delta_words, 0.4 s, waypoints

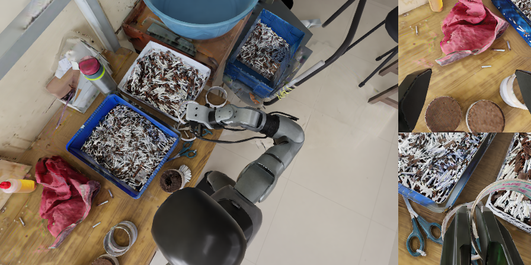R -35 685 217, -79 62 7, 9 0 100, 7. L -356 589 -221, -31 62 72, 90 -5 43, 82. Camera 794, 1 97 26, 100 -1 0

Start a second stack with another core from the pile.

R left 68 up 5 near 141 tipaway 1 ccw 29 tipleft 1 close 7 L right 0 open 1
